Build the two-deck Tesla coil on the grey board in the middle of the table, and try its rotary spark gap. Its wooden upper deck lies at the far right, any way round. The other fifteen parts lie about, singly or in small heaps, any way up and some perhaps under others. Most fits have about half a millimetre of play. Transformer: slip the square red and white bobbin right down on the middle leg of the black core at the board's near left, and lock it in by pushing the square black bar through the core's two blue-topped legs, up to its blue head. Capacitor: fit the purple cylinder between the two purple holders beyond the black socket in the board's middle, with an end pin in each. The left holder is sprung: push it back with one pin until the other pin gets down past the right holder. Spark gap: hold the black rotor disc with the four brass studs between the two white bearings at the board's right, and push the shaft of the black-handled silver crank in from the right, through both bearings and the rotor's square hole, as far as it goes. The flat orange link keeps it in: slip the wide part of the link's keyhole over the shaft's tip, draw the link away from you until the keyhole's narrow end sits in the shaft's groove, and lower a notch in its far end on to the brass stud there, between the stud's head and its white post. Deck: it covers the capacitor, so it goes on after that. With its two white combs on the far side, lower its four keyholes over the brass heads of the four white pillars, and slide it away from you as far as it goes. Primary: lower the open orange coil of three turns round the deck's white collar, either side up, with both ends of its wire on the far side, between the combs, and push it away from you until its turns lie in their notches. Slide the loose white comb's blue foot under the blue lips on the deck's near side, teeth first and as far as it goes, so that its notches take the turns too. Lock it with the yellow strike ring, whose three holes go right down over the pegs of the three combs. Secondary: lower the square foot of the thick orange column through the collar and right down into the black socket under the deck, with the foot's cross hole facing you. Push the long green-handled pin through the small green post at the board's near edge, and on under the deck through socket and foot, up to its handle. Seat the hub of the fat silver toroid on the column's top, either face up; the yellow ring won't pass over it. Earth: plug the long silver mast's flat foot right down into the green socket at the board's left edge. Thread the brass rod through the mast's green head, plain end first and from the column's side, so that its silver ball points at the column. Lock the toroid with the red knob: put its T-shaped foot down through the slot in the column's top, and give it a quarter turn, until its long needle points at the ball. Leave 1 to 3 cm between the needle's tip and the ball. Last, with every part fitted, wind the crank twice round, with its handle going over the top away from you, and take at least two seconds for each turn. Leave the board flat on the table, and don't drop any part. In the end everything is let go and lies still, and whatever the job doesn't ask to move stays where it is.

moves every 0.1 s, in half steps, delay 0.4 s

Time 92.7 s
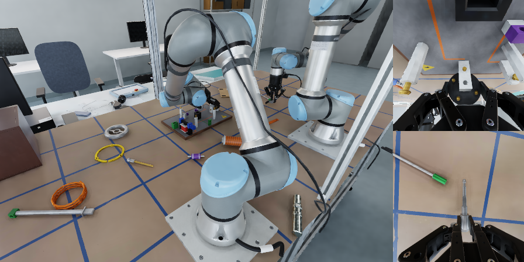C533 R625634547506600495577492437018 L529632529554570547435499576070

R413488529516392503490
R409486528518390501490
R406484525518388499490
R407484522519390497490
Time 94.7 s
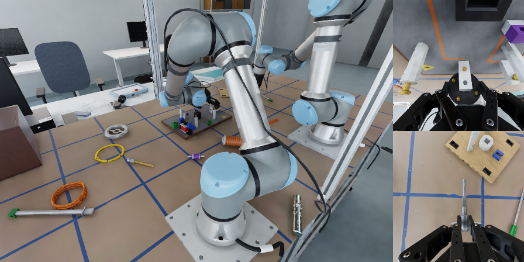C533 R591629556494597522574490566018 L529632529554570547435499576070

R465502502509462498490
R449504501513446496490
R435504498518432493490
R423506498520420491490
R414506494524410490490
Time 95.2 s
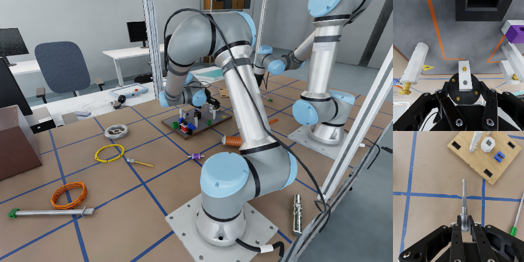C533 R590629556493597522570489570018 L529632529554570547435499576070

R406506491526402489490
R401504488531398487490
R397504483533394486490
R396502479535394484490
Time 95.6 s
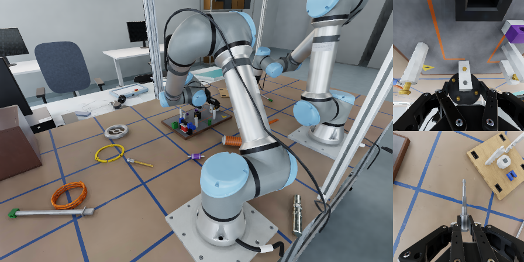C533 R582630556489596527546481587018 L529632529554570547435499576070

R397502473536396482490
R401502472536402482490
R408500469535408484490
R418500471533418486490
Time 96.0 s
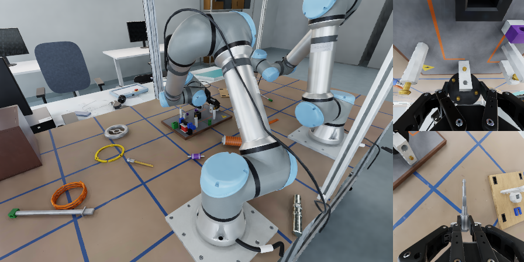C533 R570630555481593532505468595018 L529632529554570547435499576070

R430500473529428487490
R443500475524442490490
R459500480518458493490
R474500487511474496490
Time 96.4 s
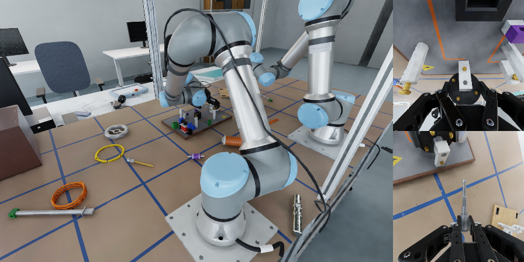C533 R558630552473589537465455583018 L529632529554570547435499576070

R485500491505486497490
R493500495502492498490
R496500497
hold
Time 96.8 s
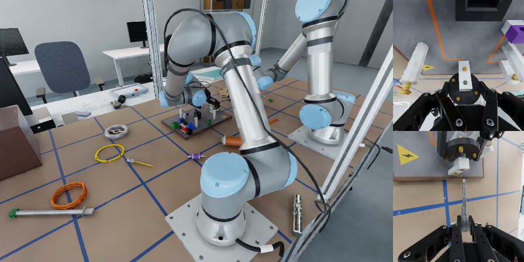C533 R552630549468587539446450568018 L529632529554570547435499576070

hold
hold
hold
hold
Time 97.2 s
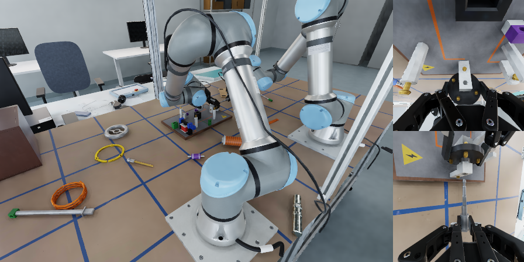C533 R551630549467586538443450565018 L529632529554570547435499576070

R498500498 L500502500
R493500493
R490500490
R486500487
R486500487
R484500487
R486500487
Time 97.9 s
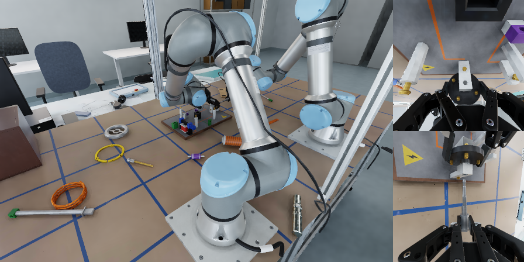C533 R550630548467586538443450565018 L529632529554570547435499576070

R488500490
R490500490
R489500492
R491500492
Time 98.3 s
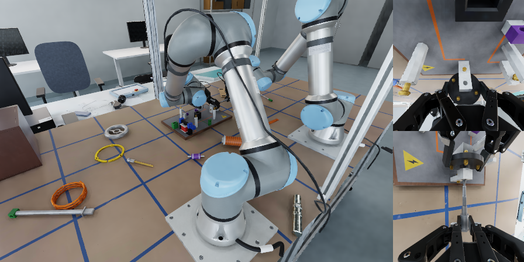C533 R548630547467586538443450565018 L529633529554570547435499576070

R491500492
R491500492
R493500495
R495500495
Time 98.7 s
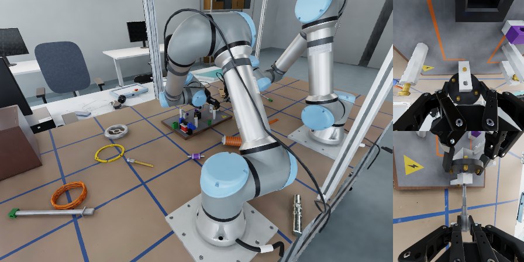C533 R547630545467586538443450565018 L529633529554570547435499576070

R495502495
R495502495
R495500495
R495500495
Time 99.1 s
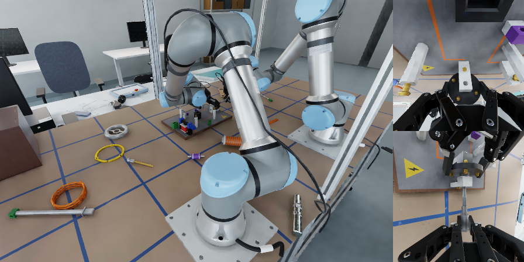C533 R546630545467586538443450565018 L529633529554570547435499576070

R494500497
R494500497
R494500497
R494500497
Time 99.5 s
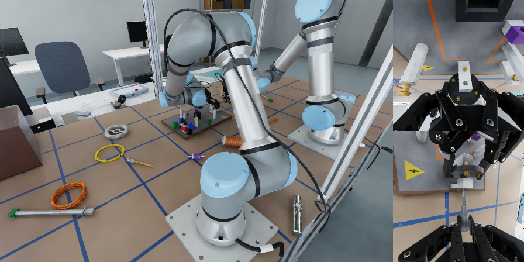C533 R545630544467586538443450565018 L529633529554570547435499576070

R495500495
R495500495
R495500495
R497500495
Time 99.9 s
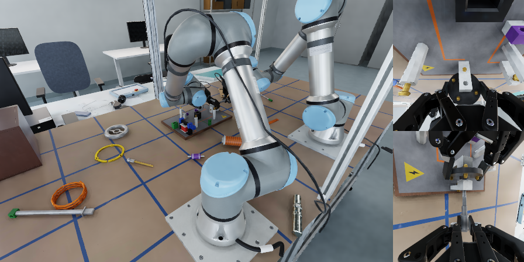C533 R545630544467586538443450565018 L529633529554570547435499576070

hold
hold
hold
hold
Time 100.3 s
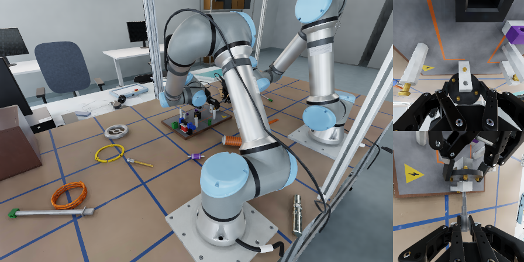C533 R544630543467586538443450565018 L529633529554570547435499576070

hold
R498500500
R495500495
R489500492
R486500489
R484500487
R488500490
R490500490
R489500492
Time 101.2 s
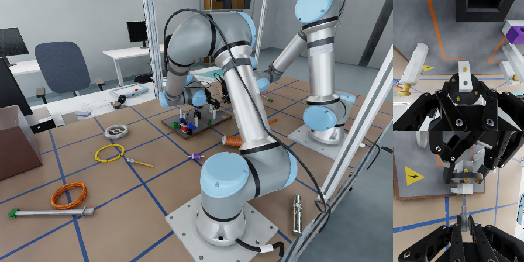C533 R543630542467586538443450565018 L529633529554570547435499576070

R489500492
R489500492
R491500492
R491500492
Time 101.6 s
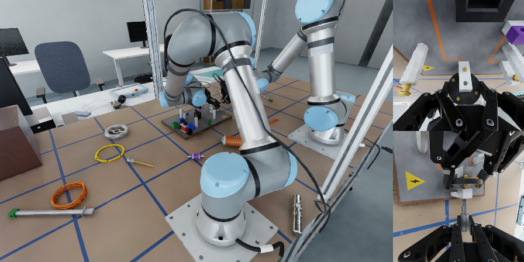C533 R542630541467586538443450565018 L529633529554570547435499576070

R493500495
R493502495
R493502495
R493502493
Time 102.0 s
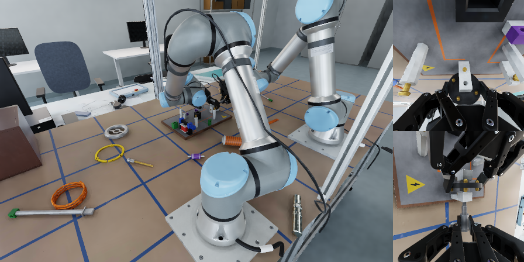C533 R541630540467586538443449565018 L529633529554570547435499576070

R493502495
R495502495
R493502495
R495502495
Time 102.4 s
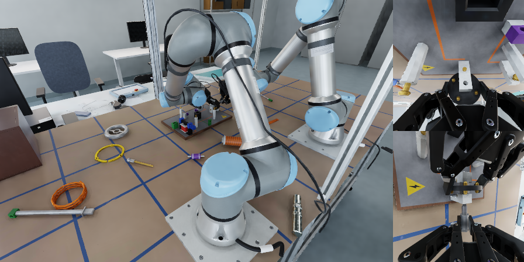C533 R540630539467586538443449565018 L529632529554570547435499576070

R495502495
R495502495
R495502495
R495502495
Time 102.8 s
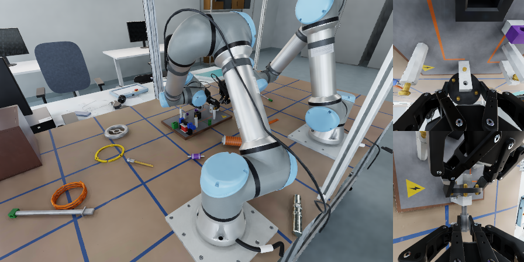C533 R539630539467586538443449565018 L529632529554570547435499576070

R493502495
R493500495
R493500495
R495500495
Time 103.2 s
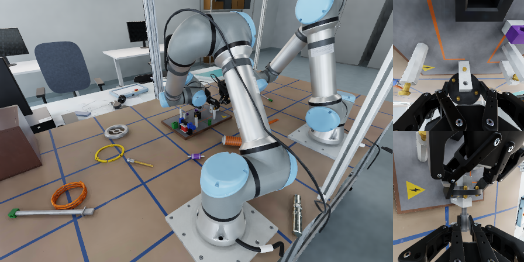C533 R538630538467586539443449565018 L529633529554570547435499576070

R495500495
hold
hold
hold
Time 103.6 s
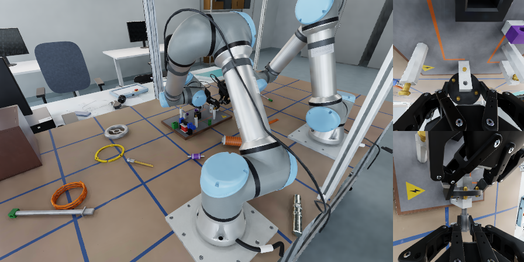C533 R538630538467586539443450565018 L529632529554570547435499576070

hold
R498500498500502500490
R496500497
R495500495
R495500495
R493500495
R495500495
R493500495
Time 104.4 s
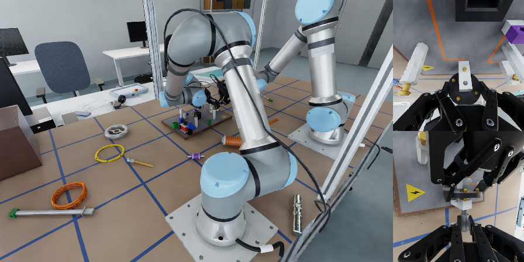C533 R538630537468586539444450566018 L529632529554570547435499576070

R493500495
R493500495
R493500495
R493500495
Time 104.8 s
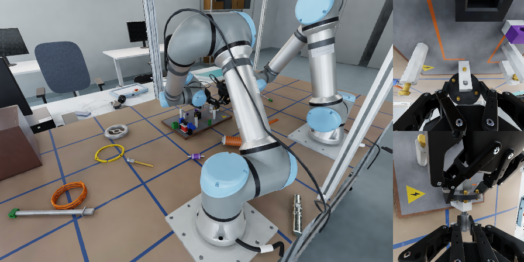C533 R537630537468586539444450566018 L529632529554570547435499576070

R495500495
R495500495
R495500495
R493500495
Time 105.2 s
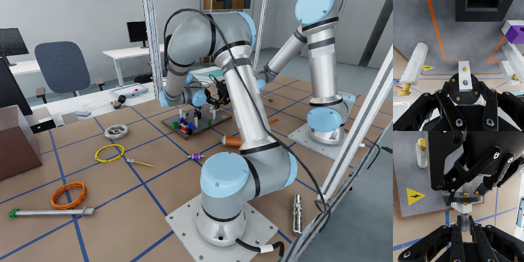C533 R536630536468586539444450566018 L529632529554570547435499576070

R495500495
R495500495
R496500497
hold
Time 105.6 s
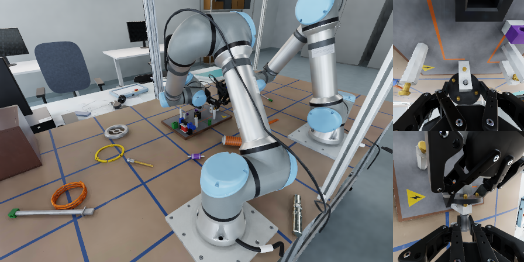C533 R536630536468586539444450566018 L529632529554570547435499576070

hold
hold
hold
hold
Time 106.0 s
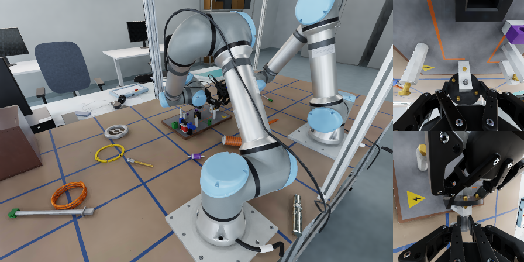C533 R535630535468586539444450566018 L529632529554570547435499576070

L500502500498500500514
L500502500498500500514
L500502500498500500514
L500502500500500500514
L500500500500500500514
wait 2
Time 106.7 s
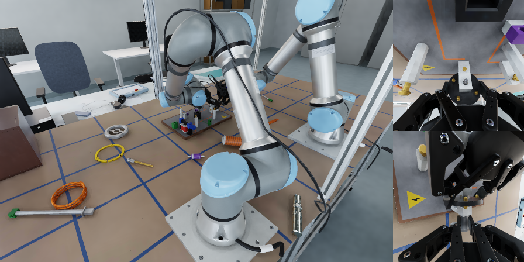C533 R535630535468586539444450566018 L529632529554570546435500576070

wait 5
L495494495
L488484490
L482478485
L477470482
L475466479
L474464477
L474464477
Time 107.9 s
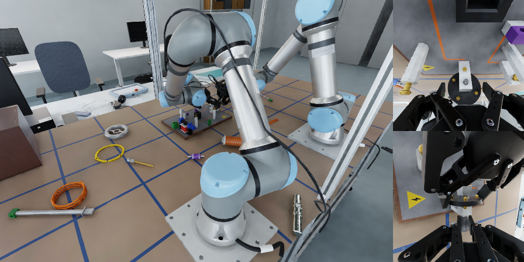C533 R535630535468586539444450566018 L528632528554570546435500576084

L474466477
L481474482
L486482487
L491488492
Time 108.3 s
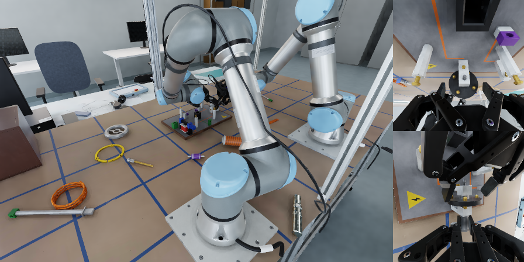C533 R535630535468586539444450566018 L525628526554570546435500576084

L494492497
L498496500
hold
hold
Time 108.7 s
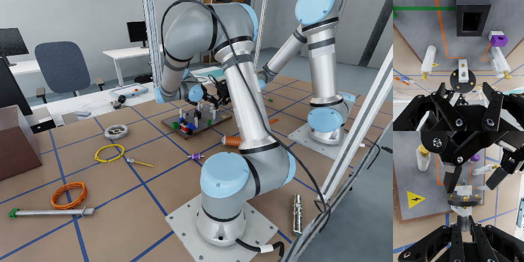C533 R535630535468586539444450566018 L523625524554570546435500576084

hold
hold
R500500500500500500514
R500500500500500500514
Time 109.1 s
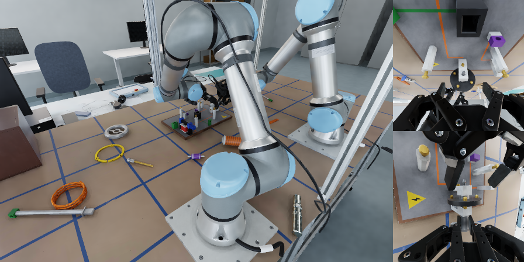C533 R535630535468586539444450566018 L523624524554570546435500576084

R500500500500500500514
R500500500500500500514
R500500500500500500508
hold
hold
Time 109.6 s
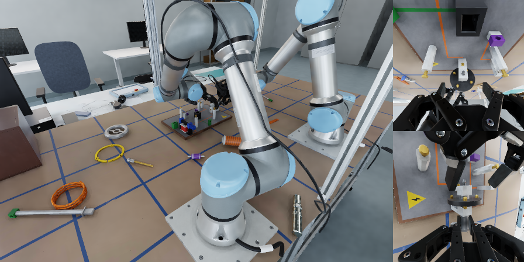C533 R535630535468586539444450566025 L523624524554570547435500576084

hold
hold
hold
hold
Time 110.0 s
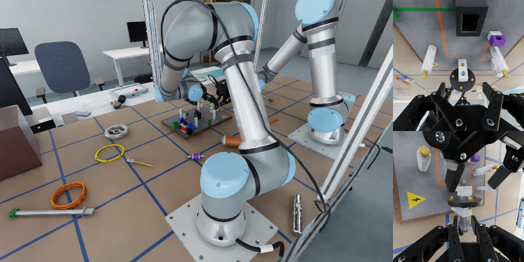C533 R535630535468586539444450566032 L523625524554570546435500576084

hold
R505490497
R508480491
R513470486
R512472488
R513470486
R513468484
R515464482
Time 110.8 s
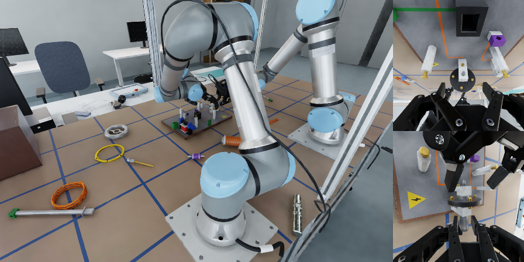C533 R535629535468586539444449566032 L523625524554570546435500576084

R516460481
R516464481
R511474486
R508482489
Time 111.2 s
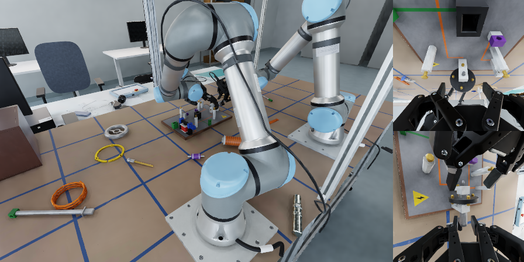C533 R537625533468586539444449566032 L523625524554570546435500576084

R505490493
R503496494
R503498496
hold
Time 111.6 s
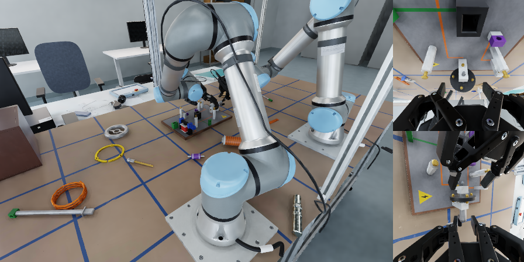C533 R538621532468586539444449566032 L523625524554570546435500576084

hold
hold
hold
hold
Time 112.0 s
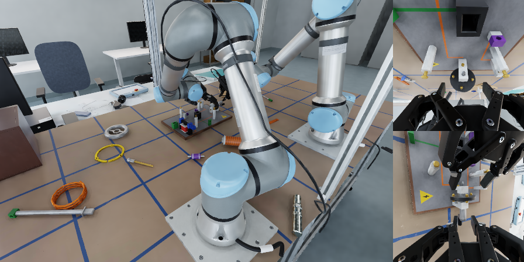C533 R539620531468586539444450566032 L523625524554570546435500576084

hold
L487486496500498502500
L454448485497494504500
L407394465496486509500
L359338436494480513500
L325290399491474519500
L358324409493478515500
L355310380491476517500
L366306356489476516500
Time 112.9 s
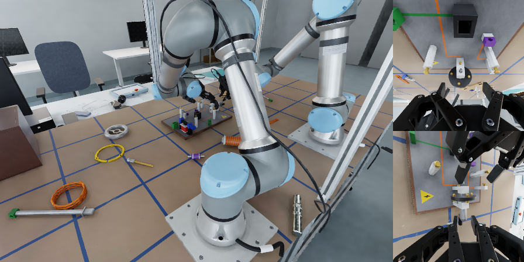C533 R539620531468586539444450566032 L516617522550572548432499574084

L396348377492480513500
L407348363490480512500
L425368366490482512500
L444392384492484511500
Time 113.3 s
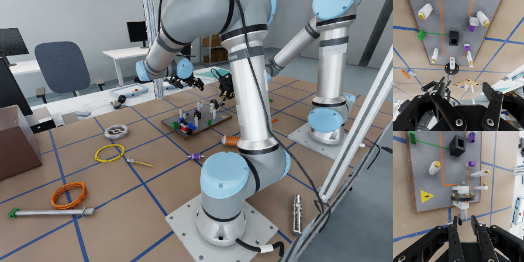C533 R539620531468586539444450566032 L497593509540577550425496566084

L463424414495488507500
L479454445497494506500
L489478472
L495490485
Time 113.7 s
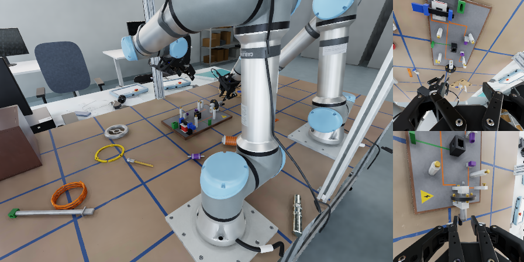C533 R539620531468586539444450566032 L486575493532581549420495560084

L497496493
hold
hold
hold
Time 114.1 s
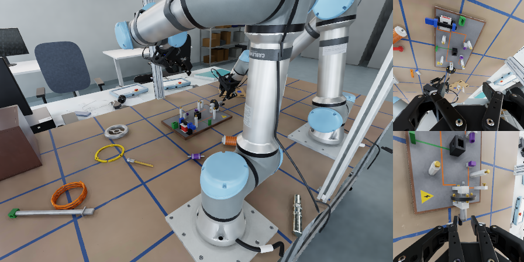C533 R539620531468586539444450566032 L483569487529582549419494558084

hold
L482508497498498500500
L432524483495492503500
L357550460490482508500
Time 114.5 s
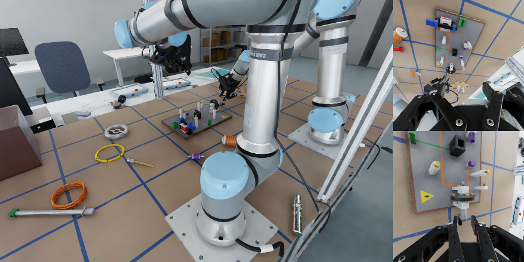C533 R539620531468586539444450566032 L483569486529582549419494558084

L270582421483472513500
L298572428485476514500
L239594383479468516500
L304574405484476511500
L245598350477468514500
L305576377482476509500
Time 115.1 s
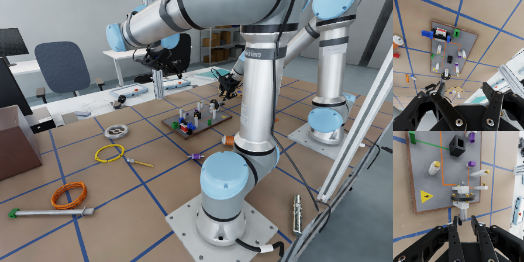C533 R539620531468586539444450566032 L464575481522585547415493552084

L250602310474468511500
L309580345480476509500
L265604272472468509500
L324580317479476506500
